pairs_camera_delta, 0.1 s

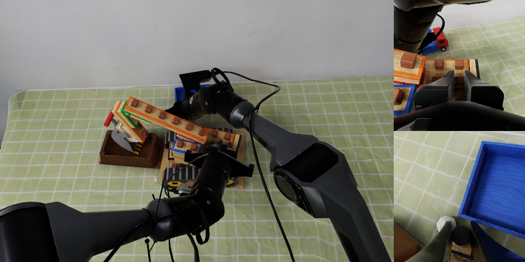R -47 -51 820, -40 12 91, 88 -23 42, 18. L 63 38 662, 26 -43 86, 96 21 -18, 13. Camera 711, -5 -54 -84

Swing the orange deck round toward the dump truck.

R: position x=+2 y=-2 z=-1 rotation rx=+0.2 ry=+0.5 rz=+0.1 grip=-15 | L: position x=+0 y=+0 z=+0 rotation rx=+0.0 ry=+0.0 rz=+0.1 grip=-13
